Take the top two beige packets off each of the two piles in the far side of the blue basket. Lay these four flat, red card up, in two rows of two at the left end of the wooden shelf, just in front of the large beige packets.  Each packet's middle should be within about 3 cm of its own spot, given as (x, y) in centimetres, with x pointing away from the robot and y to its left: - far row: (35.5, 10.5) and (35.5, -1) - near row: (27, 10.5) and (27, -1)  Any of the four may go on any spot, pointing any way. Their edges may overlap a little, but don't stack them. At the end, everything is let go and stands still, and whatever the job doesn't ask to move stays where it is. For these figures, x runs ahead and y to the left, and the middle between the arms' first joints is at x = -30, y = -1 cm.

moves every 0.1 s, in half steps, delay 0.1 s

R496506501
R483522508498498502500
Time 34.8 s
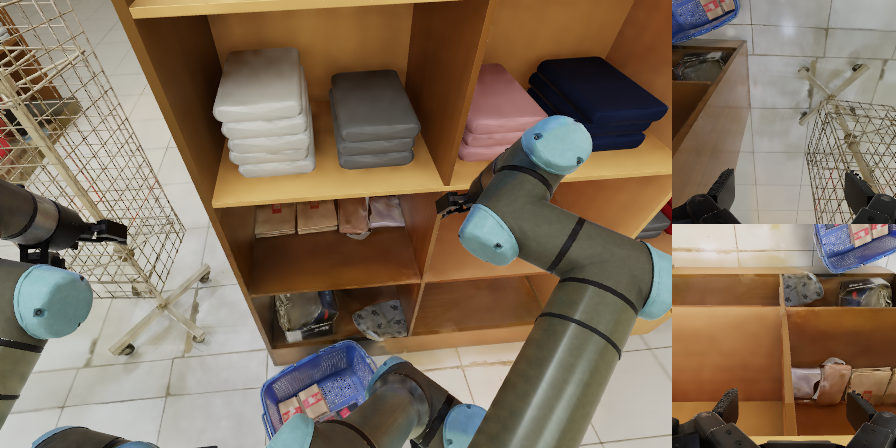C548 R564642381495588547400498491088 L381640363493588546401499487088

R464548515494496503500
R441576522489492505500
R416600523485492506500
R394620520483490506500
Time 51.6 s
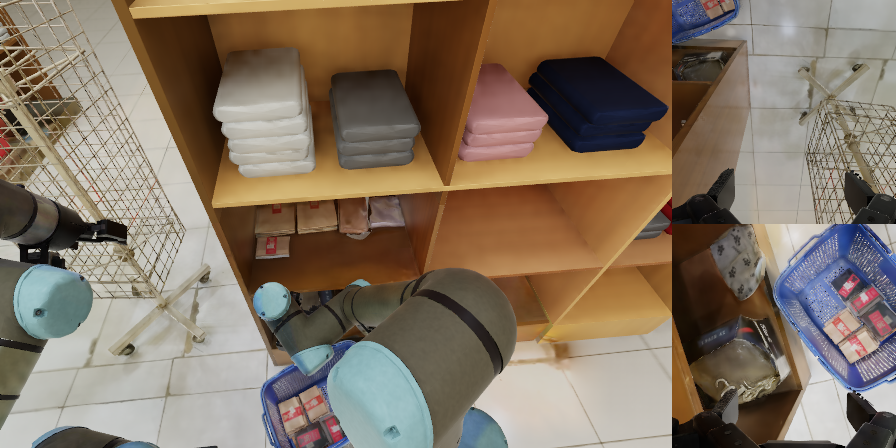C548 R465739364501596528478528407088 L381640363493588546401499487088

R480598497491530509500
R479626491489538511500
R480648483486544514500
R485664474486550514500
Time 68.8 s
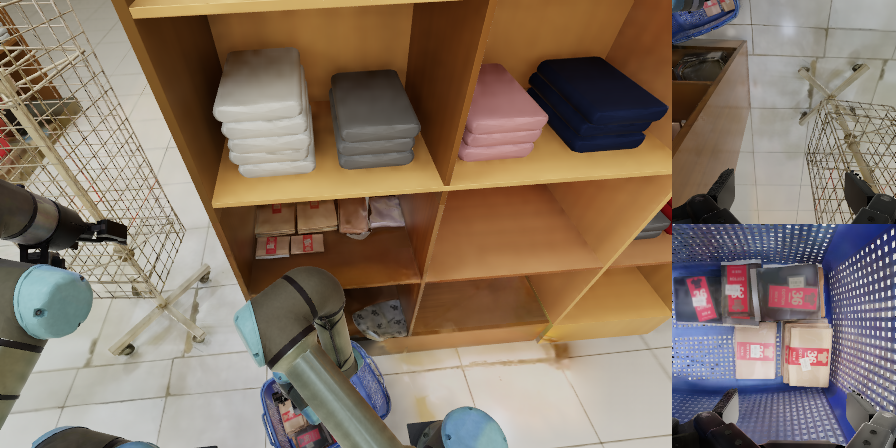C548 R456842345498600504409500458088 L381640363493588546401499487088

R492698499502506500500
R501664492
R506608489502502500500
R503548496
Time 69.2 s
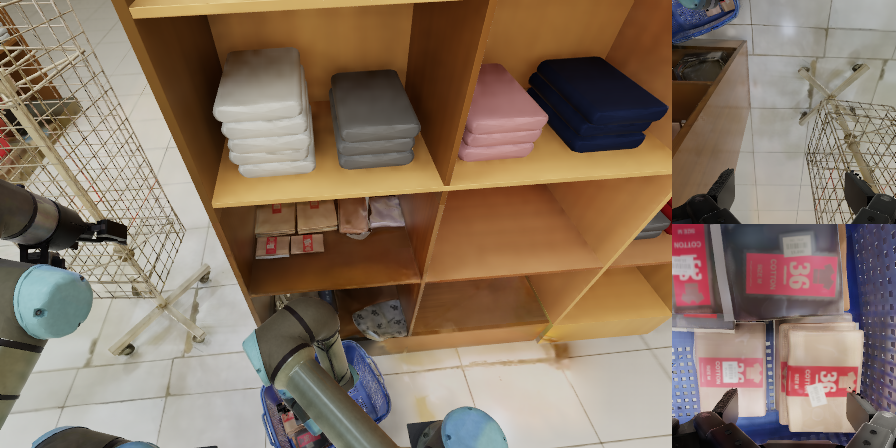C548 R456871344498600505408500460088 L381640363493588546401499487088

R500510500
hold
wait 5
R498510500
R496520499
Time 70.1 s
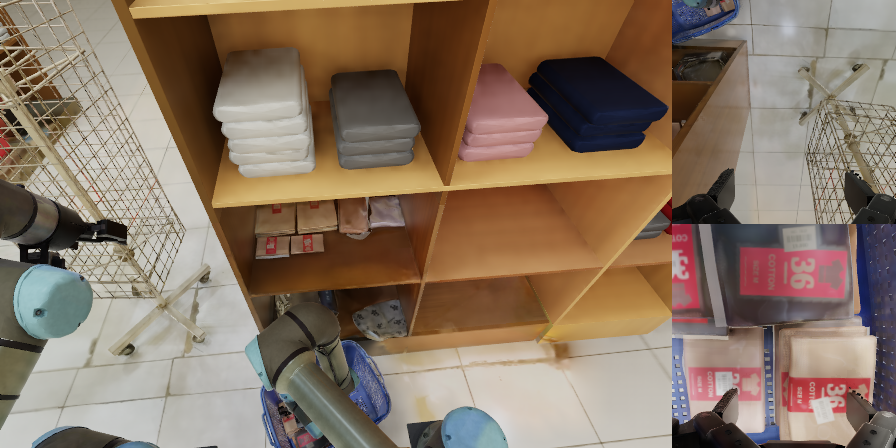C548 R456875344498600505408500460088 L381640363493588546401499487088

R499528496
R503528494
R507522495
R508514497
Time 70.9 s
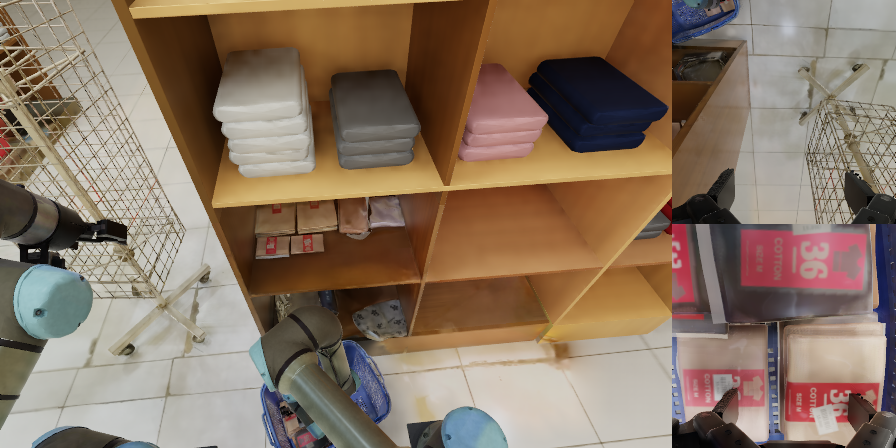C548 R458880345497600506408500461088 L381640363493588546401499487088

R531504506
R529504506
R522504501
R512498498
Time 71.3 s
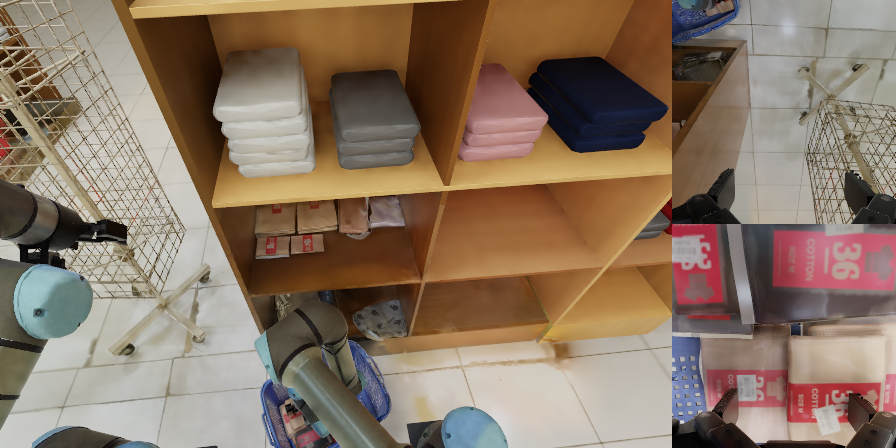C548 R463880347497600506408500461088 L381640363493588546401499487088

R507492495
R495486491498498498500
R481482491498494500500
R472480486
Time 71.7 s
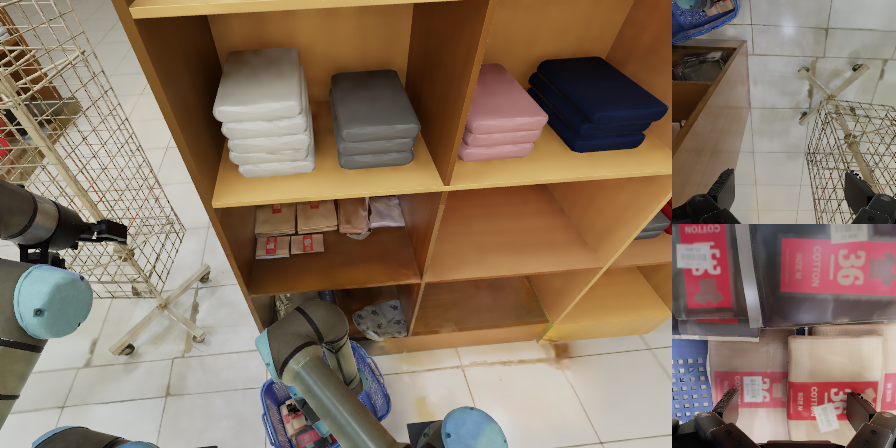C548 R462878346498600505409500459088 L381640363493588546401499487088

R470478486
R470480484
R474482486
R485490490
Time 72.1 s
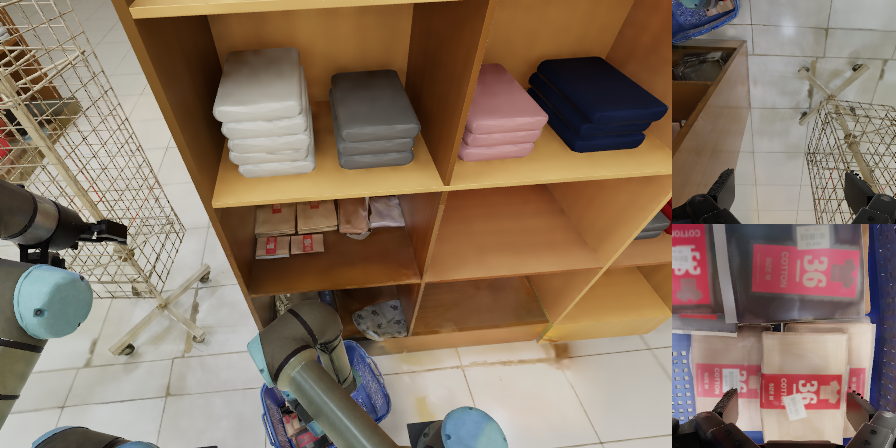C548 R456874344498600505409500458088 L381640363493588546401499487088

R495496495
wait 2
R501506496
R501512494
R501518492
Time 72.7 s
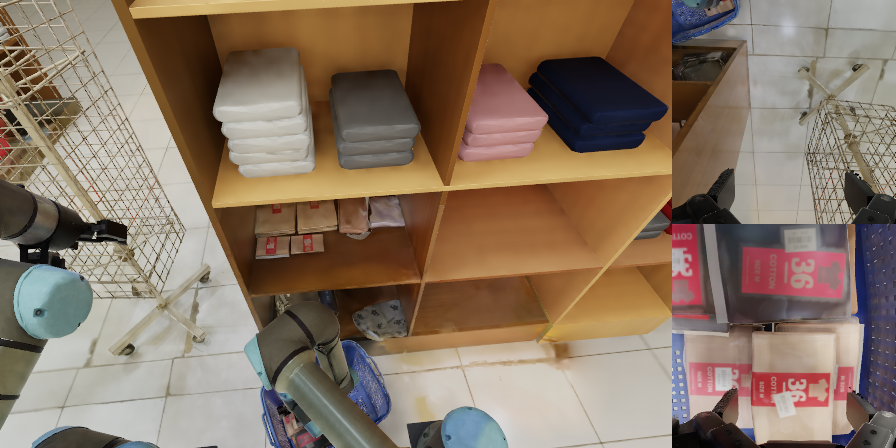C548 R455874343497600505409500458088 L381640363493588546401499487088

R501518492
R501524494
R501528496
R503526496
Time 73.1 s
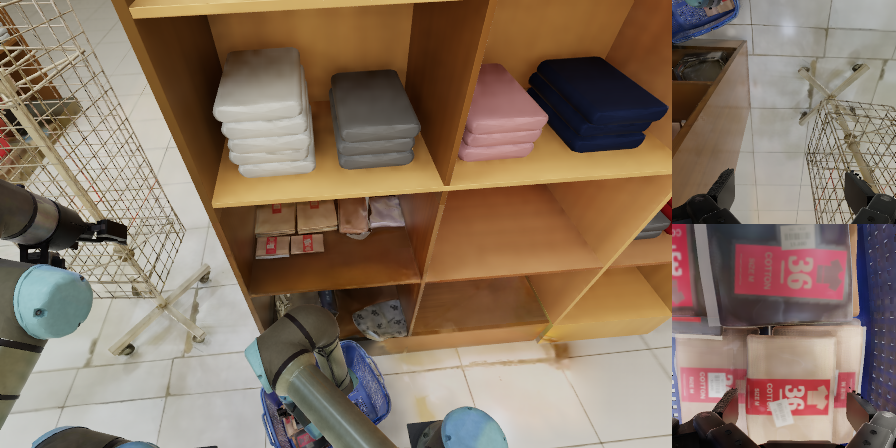C548 R455878343497600505409500458088 L381640363493588546401499487088

R503516496
R503510496
R503506496
R502504498500502500460
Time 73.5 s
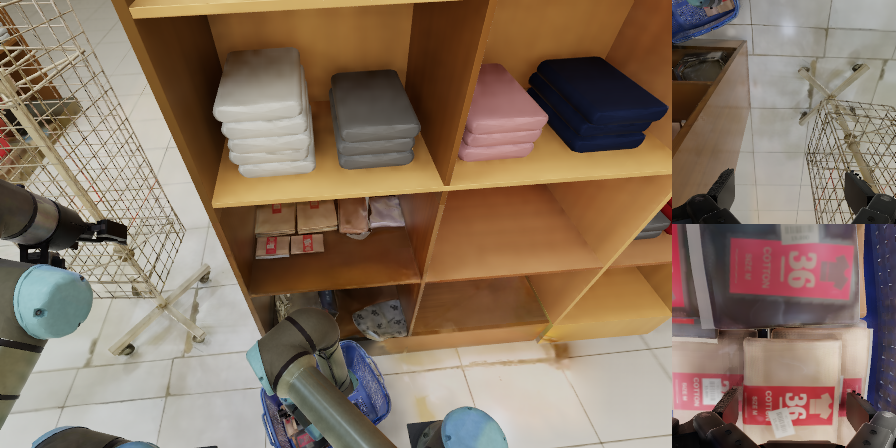C548 R455880343497600505409500458088 L381640363493588546401499487088

R502504498500502500460
R502504498500502500460
R503504496500500498460
R503502496500500498460
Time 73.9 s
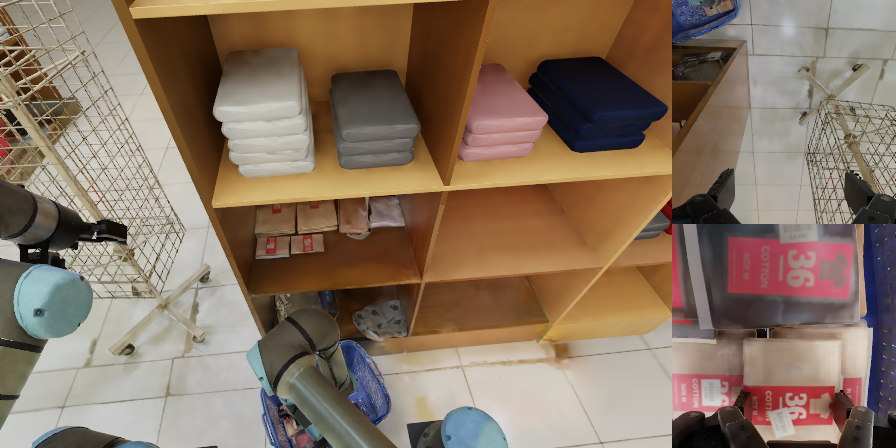C548 R455880342498600505409500459066 L381640363493588546401499487088

R502502498500500500460
R500500500500500500460
hold
hold
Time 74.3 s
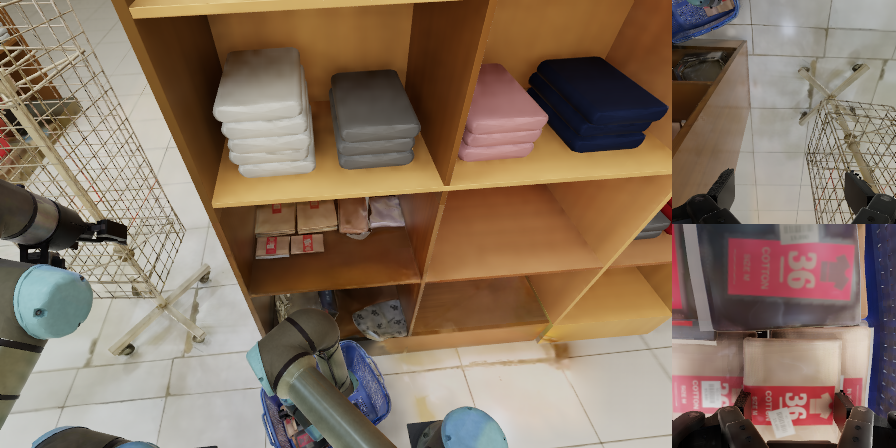C548 R456880342498600505409500459066 L381640363493588546401499487088

hold
hold
R499474504
R503448506
R507408509500498502490
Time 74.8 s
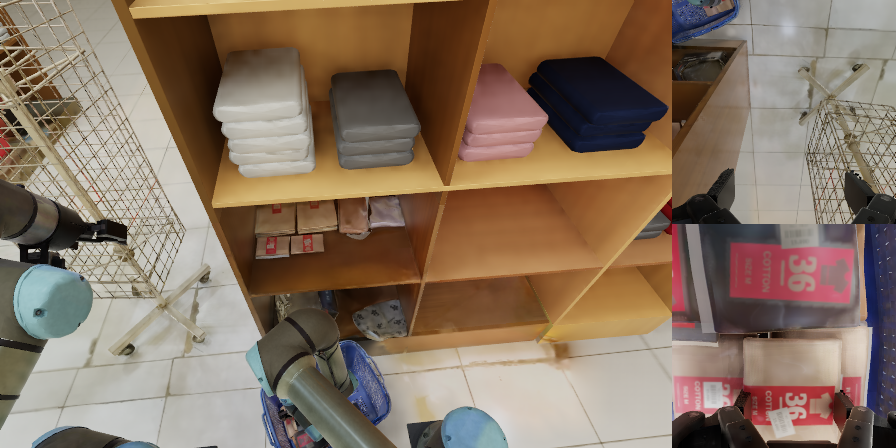C548 R456878342498600505409500459066 L381640363493588546401499487088

R509388511500496502490
R509372509500494500490
R509372507500492500490
R509372507500492500490
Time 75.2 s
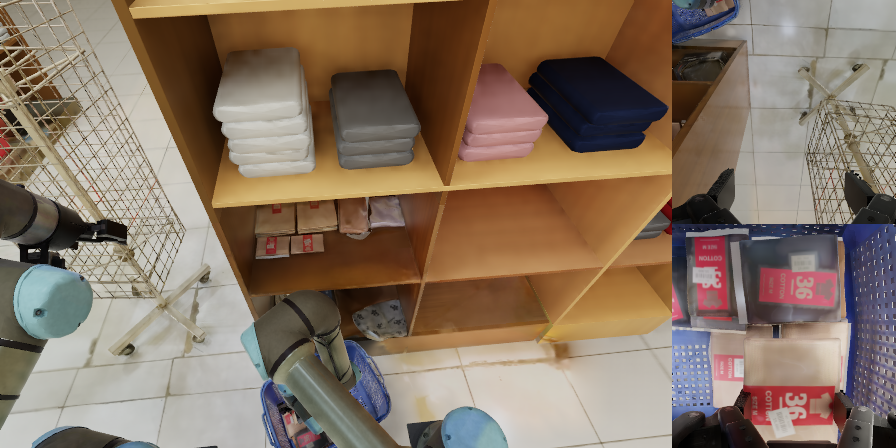C548 R458856343498600504410500456066 L381640363493588546401499487088

R511372508500490500490
R509370507500490500490
R511370508500490500490
R509370509502490500490
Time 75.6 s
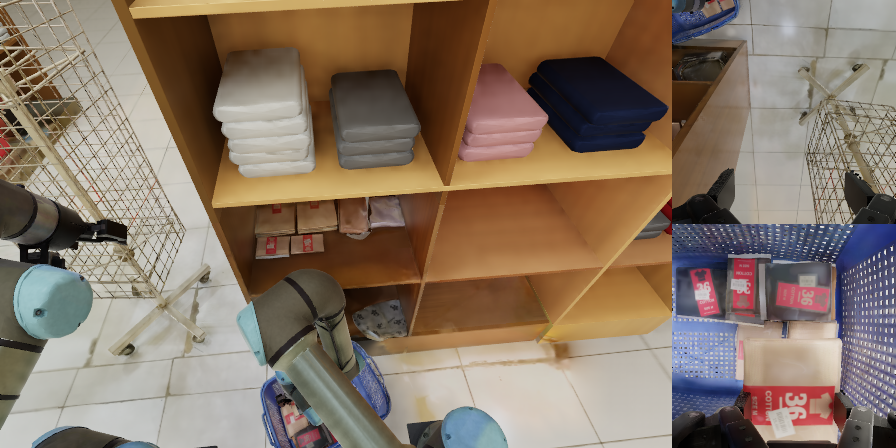C548 R460832345498600504413500450066 L381640363493588546401499487088

R507370511502486500490
R504372517502480498490
R503372523503476496490
R498374528504470497490
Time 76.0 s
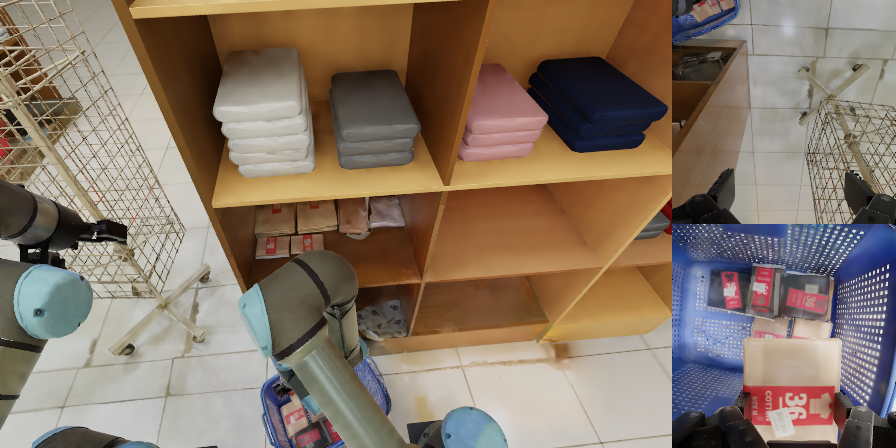C548 R461812347498600505418501443066 L381640363493588546401499487088

R494374531505466495490
R489380535505460495490
R489386537507458493490
R487396539507456495490
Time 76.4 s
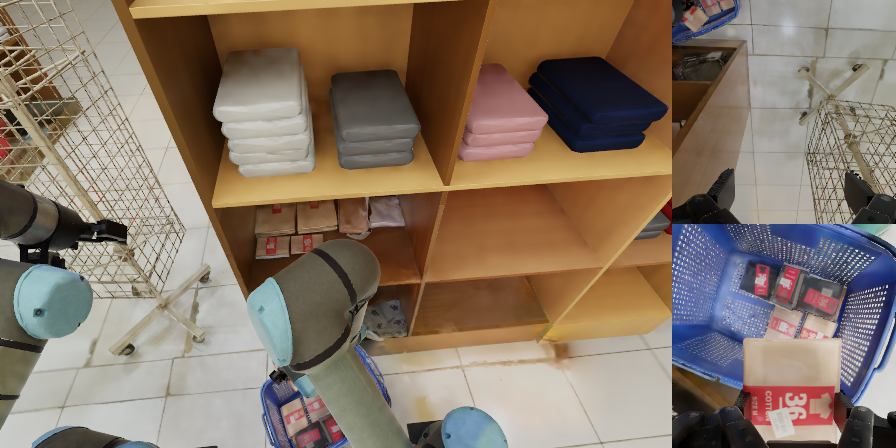C548 R459790352500600507433505426066 L381640363493588546401499487088

R487398541509458495490
R483400540508456497490
R485398540508456497490
R485398540508456497490
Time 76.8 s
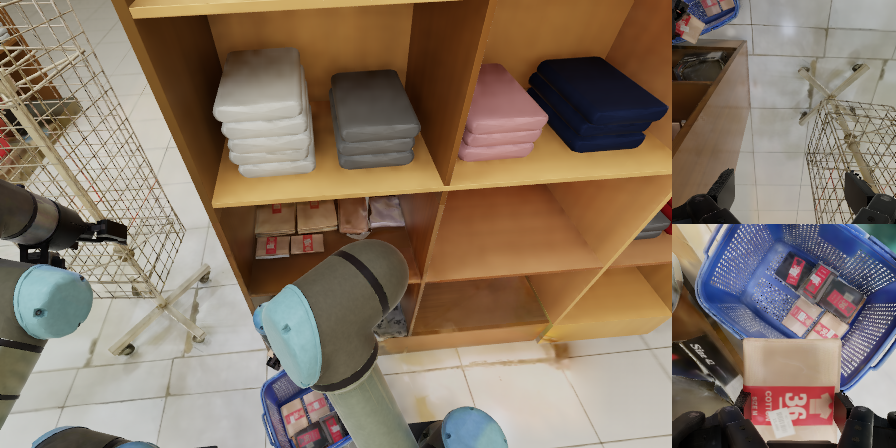C548 R457769360500599513459512409066 L381640363493588546401499487088

R487398541510458497490
R487398541510458497490
R485398540510456497490
R485400540508458499490
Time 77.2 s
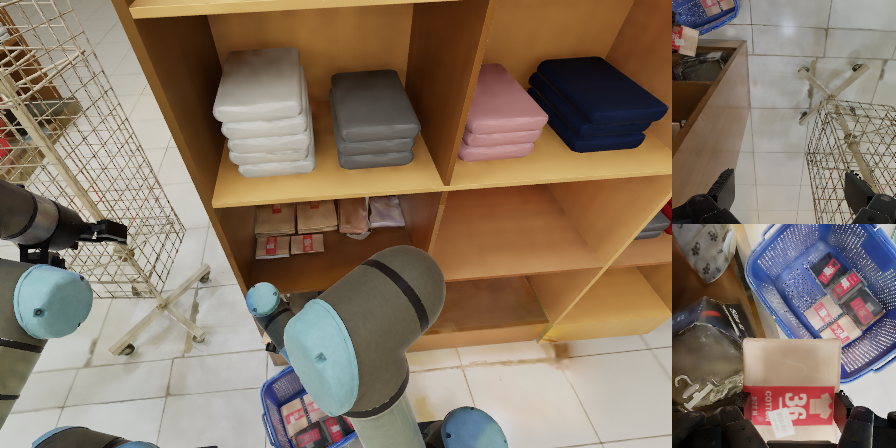C548 R454751367498598518485518403066 L381640363493588546401499487088

R485404536508460501490
R488424529506470501490
R491444521506476501490
R496474512504488501490
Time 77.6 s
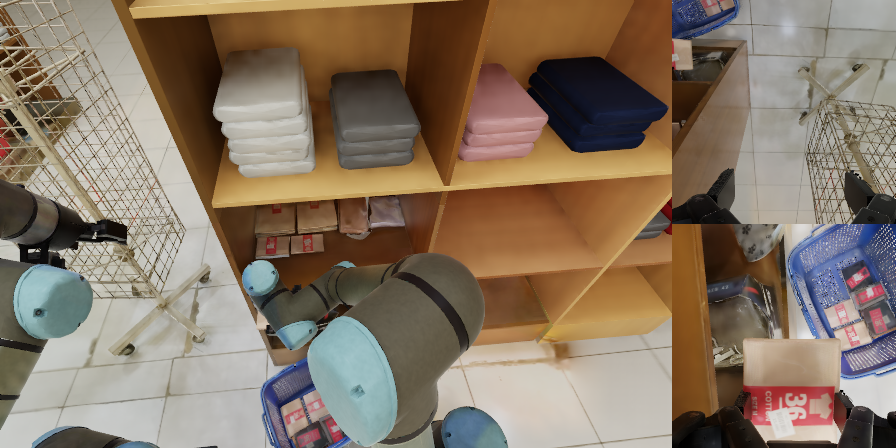C548 R452737372494597521506522403066 L381640363493588546401499487088

R499488506
hold
hold
hold
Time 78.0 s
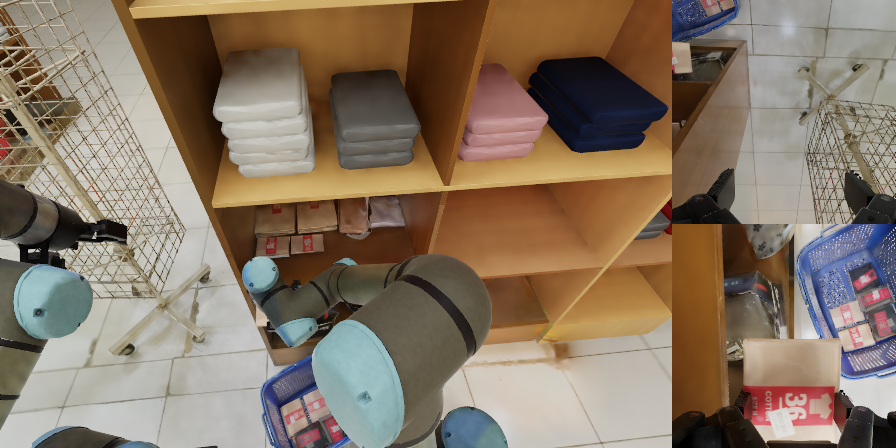C548 R452735373493597522508523403066 L381640363493588546401499487088

R493500519
R477502570496500499490
R460508634494500499490
R456516682492500499490
R464524693492500499490
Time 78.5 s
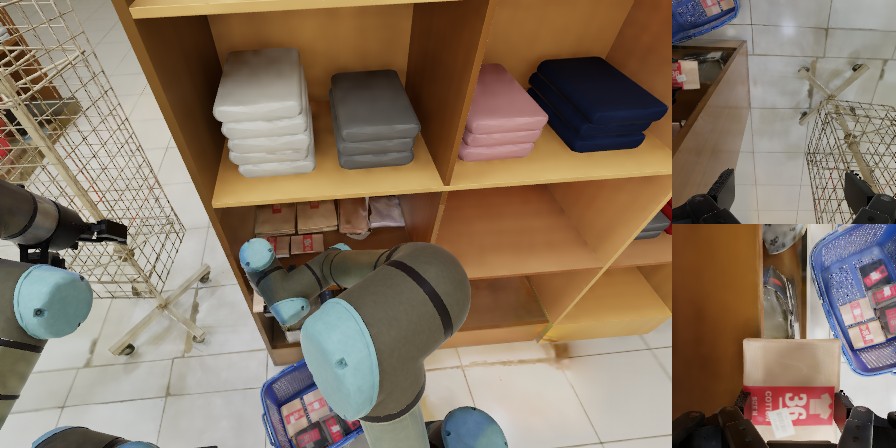C548 R447735388493598520508521402066 L381640363493588546401499487088

R477524673492500499490
R489520618
R497512554
R498506512
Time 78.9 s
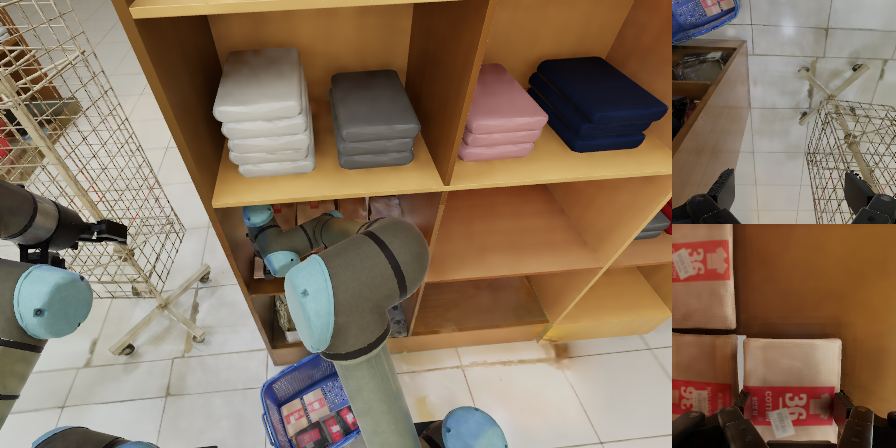C548 R443739416493598517508517402066 L381640363493588546401499487088

hold
hold
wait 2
R500502500500500500522
R500502500500500500522
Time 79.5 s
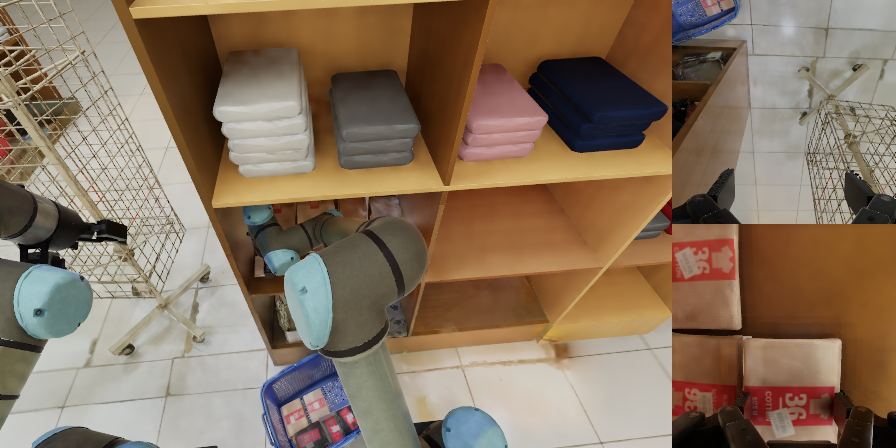C548 R443739416493598516508517402066 L381640363493588546401499487088

R500500500500500500522
R500498500500500500514
hold
hold
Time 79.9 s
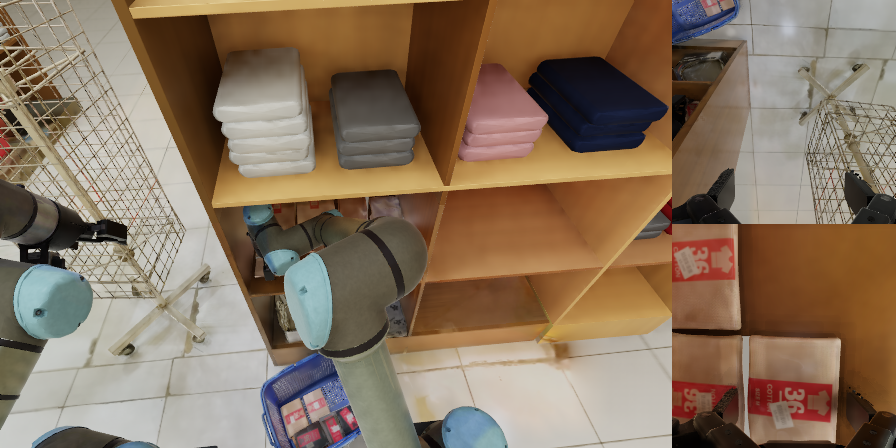C548 R443739416493598516508517402088 L381640363493588546401499487088

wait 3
R504496486
R515492448500508500500
R534490396500518500500
R554488350500526500500
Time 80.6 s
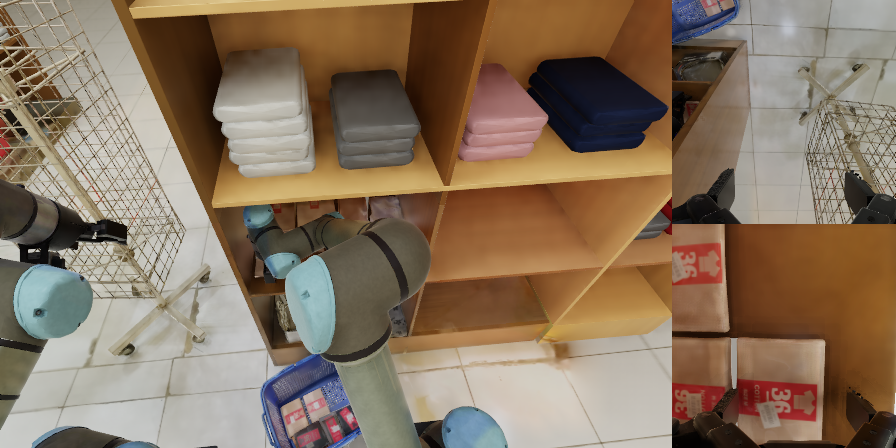C548 R445738408494598516503517401088 L381640363493588546401499487088

R570492324500528500500
R581496315500530500500
R584502325500528500500
R575504357500524500500
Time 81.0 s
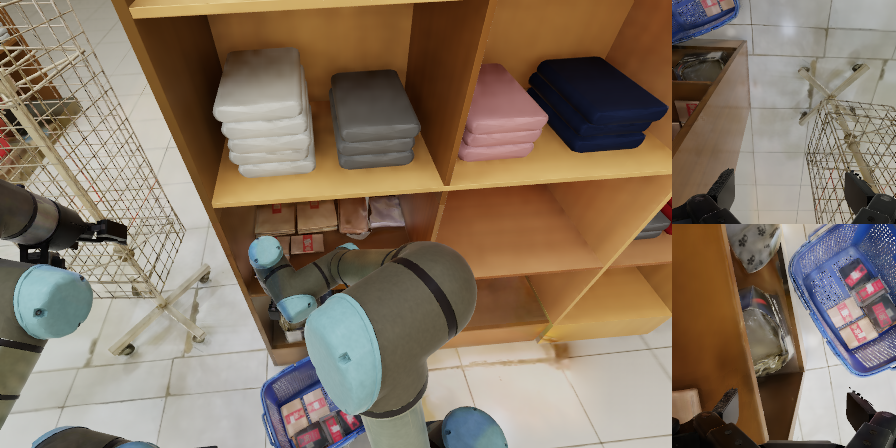C548 R457737380497598517488516402088 L381640363493588546401499487088

R550506408500516500500
R524504459500508500500
R507502491
hold
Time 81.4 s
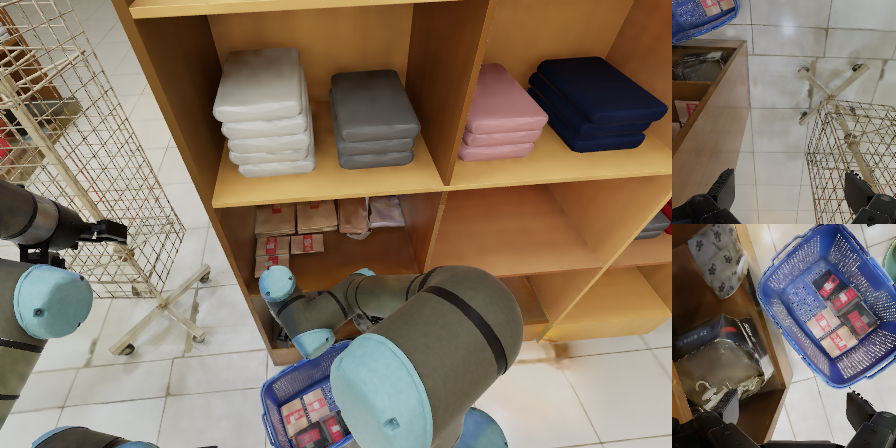C548 R465738364498599517479516404088 L381640363493588546401499487088

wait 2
R500508500
R492526499500508500500
R484556498498518502500
R476586495495530505500
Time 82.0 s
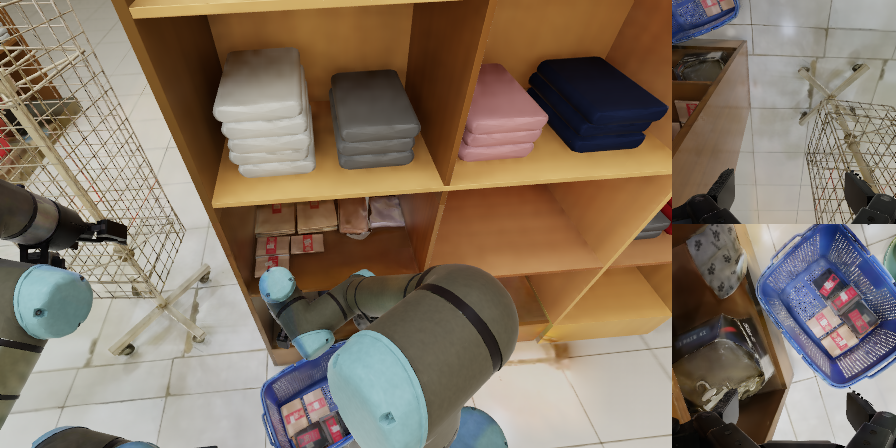C548 R464741364498598517476516404088 L381640363493588546401499487088

R473612492493536507500
R472634484493542507500
R473650472491548507500
R479660463491552507500
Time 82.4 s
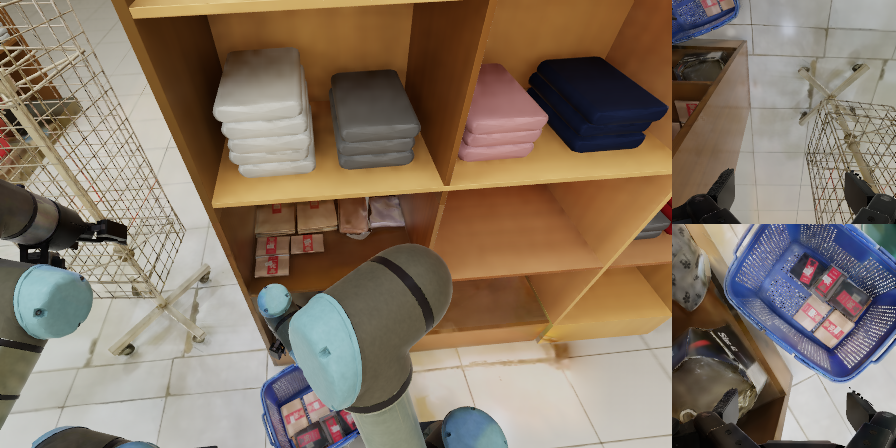C548 R460761362498599514454511412088 L381640363493588546401499487088

R488664452491552507500
R497664443491552505500
R506656436491550505500
R513644433492548503500
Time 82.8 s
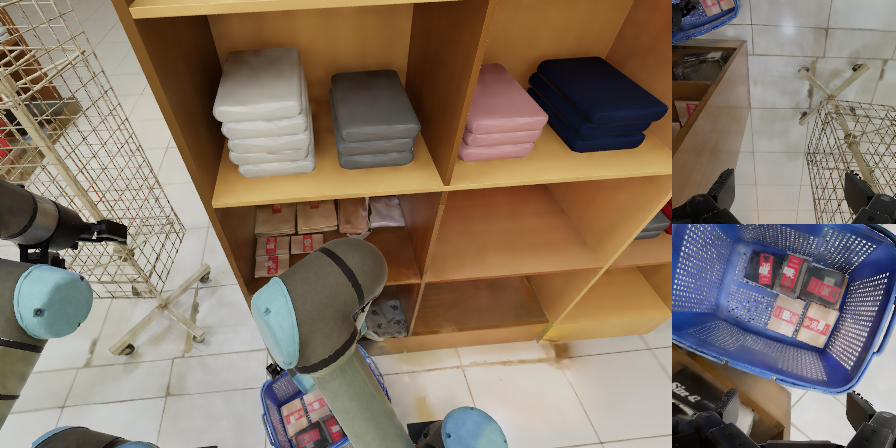C548 R458790354497600509427505431088 L381640363493588546401499487088

R519626436492542503500
R520604442494536501500
R516580454496526501500
R512550469498516500500
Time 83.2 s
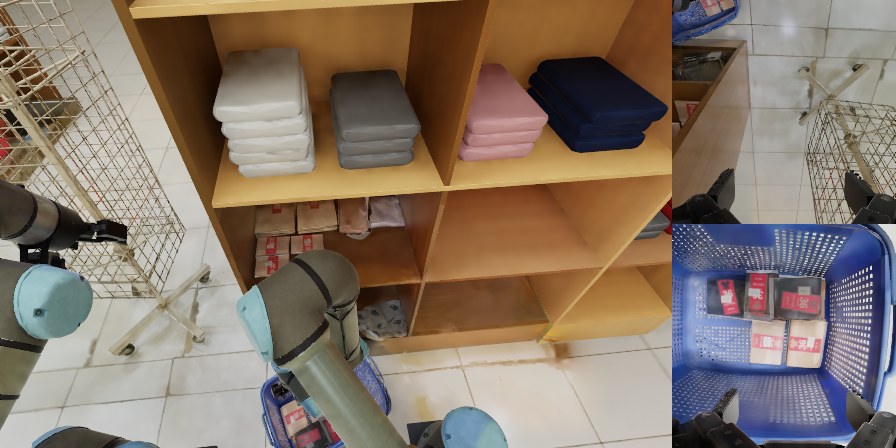C548 R461813342498600505411501454088 L381640363493588546401499487088

R506522487498506500500
R503506496
hold
hold
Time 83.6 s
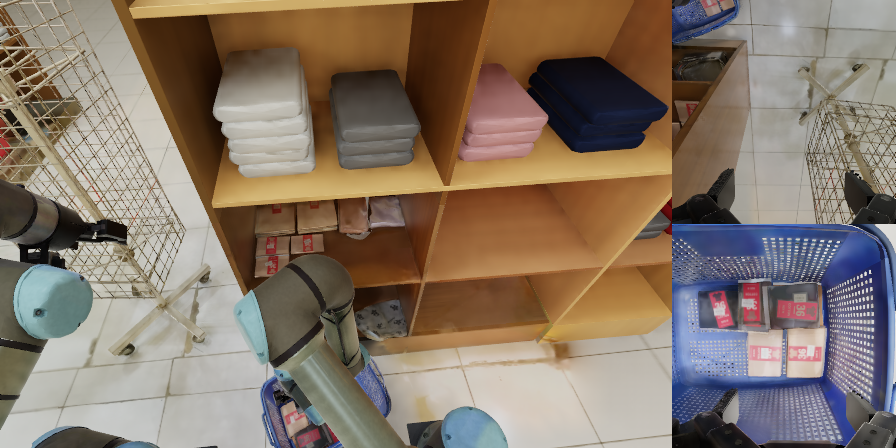C548 R462816340498600505410500456088 L381640363493588546401499487088

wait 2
R496514501
R487548510
R473598519
R467646522
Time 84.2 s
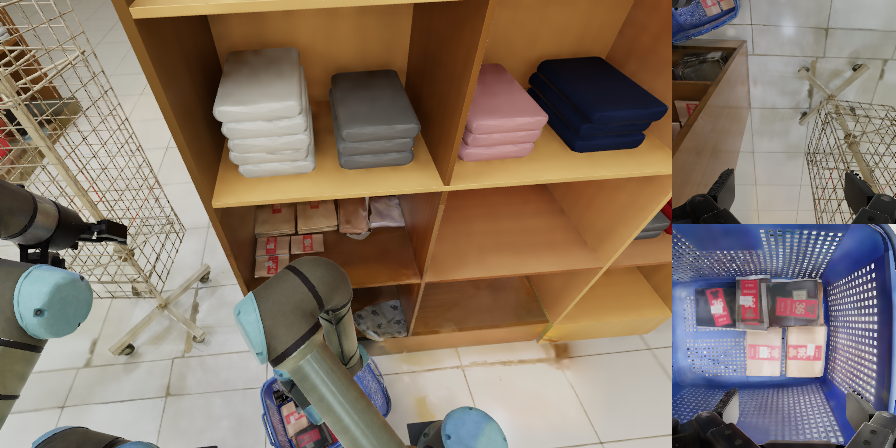C548 R460821342498600505410500456088 L381640363493588546401499487088

R470680516500502500500
R481696508
R493698495
R504680484
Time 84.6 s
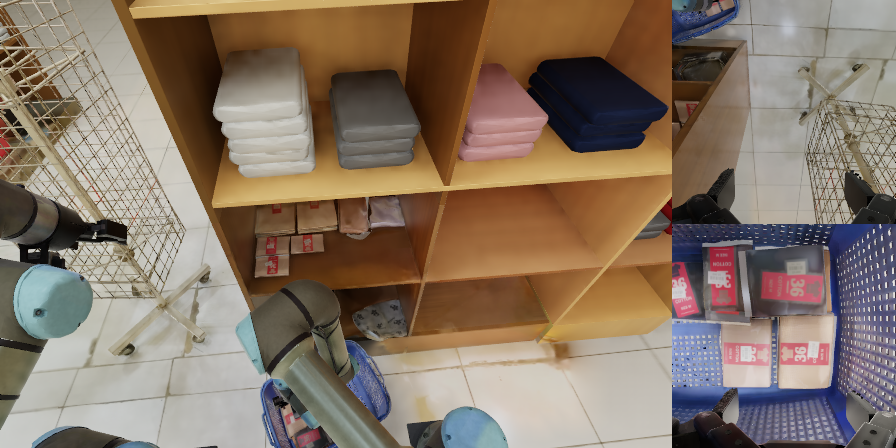C548 R455857344498600505410500457088 L381640363493588546401499487088

R509646479500502500500
R510594483
R505542491
R503510496
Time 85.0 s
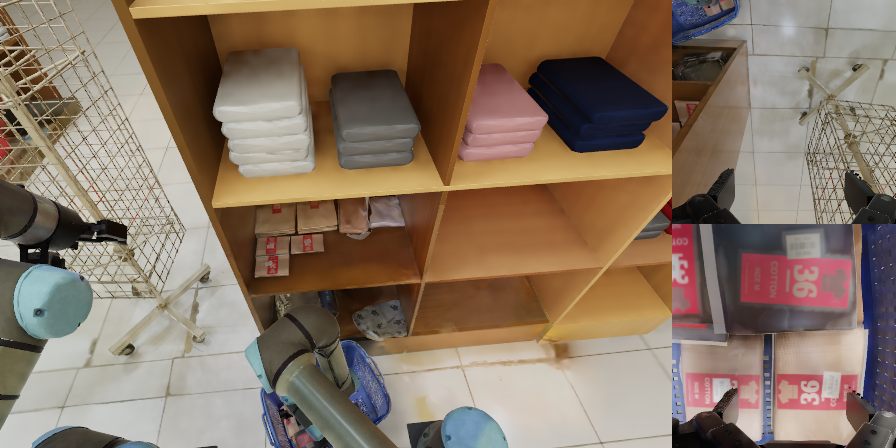C548 R457877342498600505409500458088 L381640363493588546401499487088

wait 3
R500510500
R498522498500504500500
R498528498
R500528498
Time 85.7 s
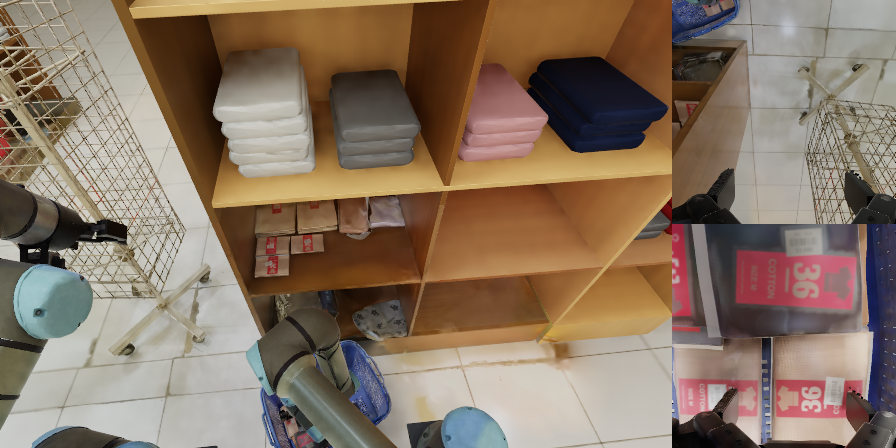C548 R457880341498600505409500459088 L381640363493588546401499487088

R504518501
R506512501
R515504506
R523504509
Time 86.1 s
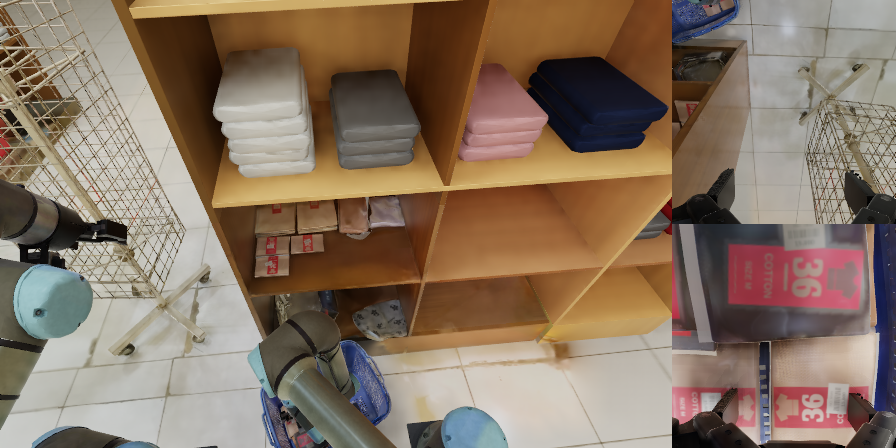C548 R457883341498600505409500459088 L381640363493588546401499487088

R519502509
R520502505
R521500507
R521500507
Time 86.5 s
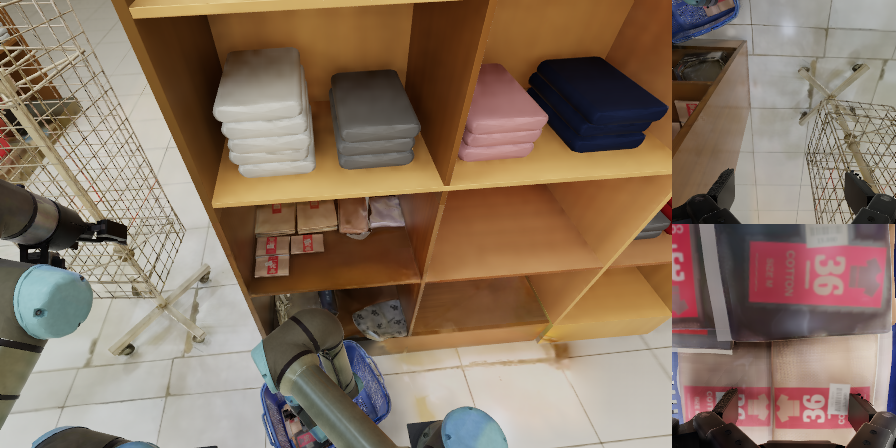C548 R461883343498600505409500459088 L381640363493588546401499487088

R514496502
R506492499
R497486496500496500500
R484480498500494500500
